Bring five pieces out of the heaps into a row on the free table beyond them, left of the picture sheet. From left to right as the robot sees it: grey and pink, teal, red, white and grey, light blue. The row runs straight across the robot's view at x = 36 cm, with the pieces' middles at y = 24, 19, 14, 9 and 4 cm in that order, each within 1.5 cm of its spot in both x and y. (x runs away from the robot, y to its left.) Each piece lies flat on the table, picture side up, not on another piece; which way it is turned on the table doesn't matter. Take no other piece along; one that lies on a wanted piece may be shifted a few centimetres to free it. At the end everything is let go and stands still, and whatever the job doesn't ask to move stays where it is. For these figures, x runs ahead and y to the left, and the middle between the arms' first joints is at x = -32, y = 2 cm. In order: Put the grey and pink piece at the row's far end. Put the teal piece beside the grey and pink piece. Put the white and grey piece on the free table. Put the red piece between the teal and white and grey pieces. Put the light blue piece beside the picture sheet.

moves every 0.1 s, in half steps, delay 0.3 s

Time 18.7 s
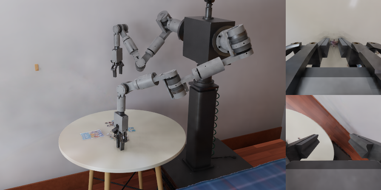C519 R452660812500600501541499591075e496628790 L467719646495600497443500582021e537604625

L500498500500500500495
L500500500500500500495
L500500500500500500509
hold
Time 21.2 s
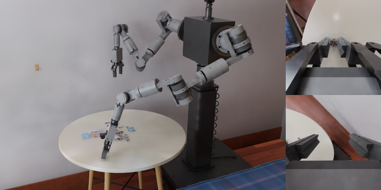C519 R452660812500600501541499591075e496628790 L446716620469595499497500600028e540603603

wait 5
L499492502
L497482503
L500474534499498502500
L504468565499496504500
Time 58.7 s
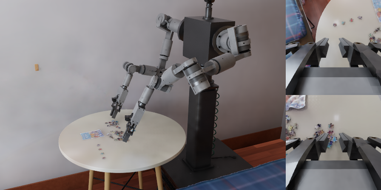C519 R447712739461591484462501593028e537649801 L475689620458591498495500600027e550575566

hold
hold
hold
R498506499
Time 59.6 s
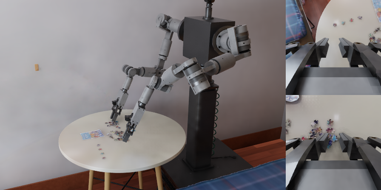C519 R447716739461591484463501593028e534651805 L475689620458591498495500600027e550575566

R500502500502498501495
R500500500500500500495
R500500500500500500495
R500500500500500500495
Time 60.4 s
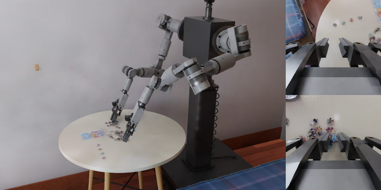C519 R447718739461591484462501593019e532651808 L475689620458591498495500600027e550575566

R500500500500500500495
R500500500500500500509
hold
hold
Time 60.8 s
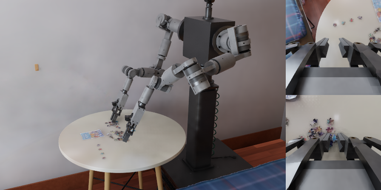C519 R447718739461591484462501593019e532651808 L475689620458591498495500600027e550575566

hold
hold
R498490499
R498482499
R499472491499498502500
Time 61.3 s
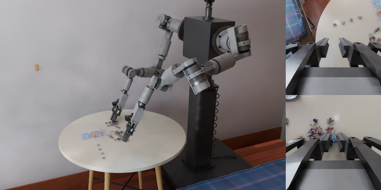C519 R447718739461591484462501593019e532651807 L475689620458591498495500600027e550575566

R501464481499496502500e480498503
R494468464497492503500e469494497
R486472450496488505500
R484484434496484505500
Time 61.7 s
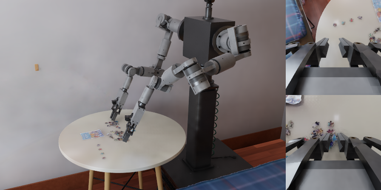C519 R448712737461591483461501592019e530650806 L475689620458591498495500600027e550575566

R482494421495482507500
R478498409493480508500
R479498401493478508500e459480472
R476496397493478508500e454476468
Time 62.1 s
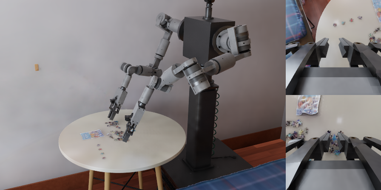C519 R443709725459588476452501588019e524648803 L475689620458591498495500600027e550575566

R476496391493476508500
R473496392493476508500
R475496393492476510500
R478496398492478510500
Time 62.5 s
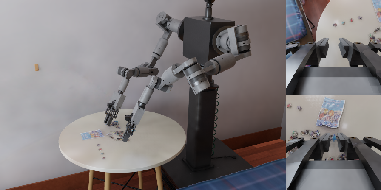C519 R439709703460584465437502578019e516644796 L475689620458591498495500600027e550575566

R477496404493480508500
R478494413493482506500
R481494423495484507500
R486504439496488505500
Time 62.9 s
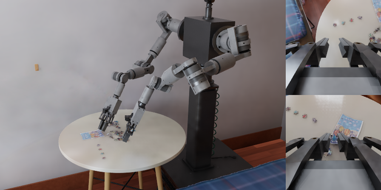C519 R434709682461580454425501566019e508636787 L475689620458591498495500600027e550575566

R490512452495490502500
R493522472
R496528488
R499524496
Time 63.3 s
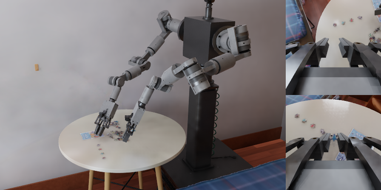C519 R431711669464577448418500557019e503627778 L475689620458591498495500600027e550575566

R501516498
R501508498500500500514
R500502500500500500509
R500500500500500500506
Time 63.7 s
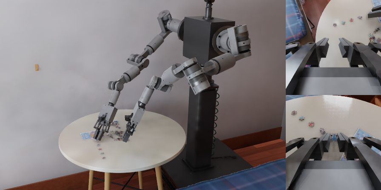C519 R430716668464577447418501557019e501622774 L475689620458591498495500600027e550575566

hold
hold
hold
hold
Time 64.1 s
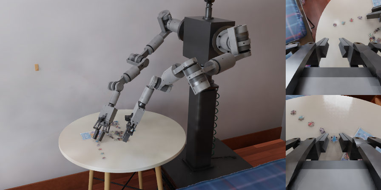C519 R430716667464577447418501557028e501622774 L475689620458591498495500600027e550575566

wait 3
R501490504
R499482508
R505468532505502498500
R511454553510504495500
R515444576514504492500
R518440592514506490500
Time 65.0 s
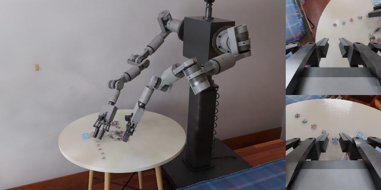C519 R432711669464577448418501558028e502626778 L475689620458591498495500600027e550575566

R518442602515508488500
R519448605515508488500
R518462596514506490500
R517474587512506490500
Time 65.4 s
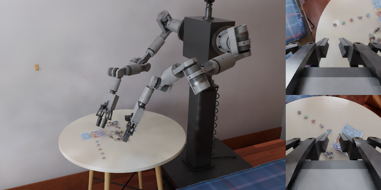C519 R435698687468585457421501561028e503633787 L475689620458591498495500600027e550575566

R513488562509506493500
R508498541506504496500
R503502520
R502500505
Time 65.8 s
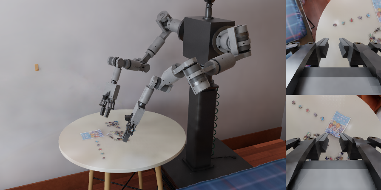C519 R438692705472590466424500565028e503636793 L475689620458591498495500600027e550575566

hold
hold
hold
hold
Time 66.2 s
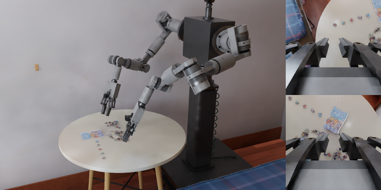C519 R439692707473591468424500565028e503637794 L475689620458591498495500600027e550575566

hold
hold
hold
hold
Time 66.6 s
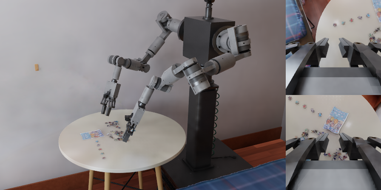C519 R439692707473591468424500565028e503637794 L475689620458591498495500600027e550575566

hold
hold
hold
hold
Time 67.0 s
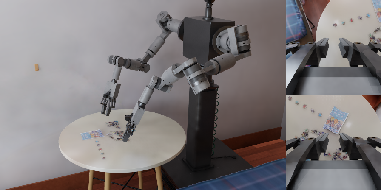C519 R439692707473591468424500565028e503637794 L475689620458591498495500600027e550575566

hold
hold
hold
hold
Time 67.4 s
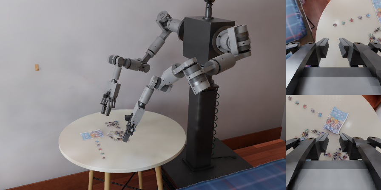C519 R439692707473591468424500565028e503637794 L475689620458591498495500600027e550575566

done
